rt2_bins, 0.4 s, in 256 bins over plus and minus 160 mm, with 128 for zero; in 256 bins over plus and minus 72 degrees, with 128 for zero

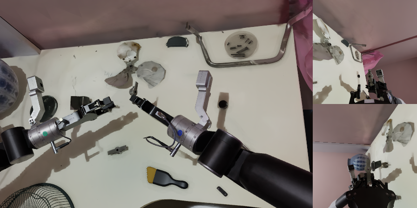R 393 64 150, 51 85 -13, 0 -15 -99, 11. L 381 147 151, 55 -82 -17, -15 -30 94, 43. Camera 156 -195 700, 36 32 -87, 13 -95 -29

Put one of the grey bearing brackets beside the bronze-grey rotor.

0 119 135 132 141 127 130 255 122 123 131 100 141 139 93
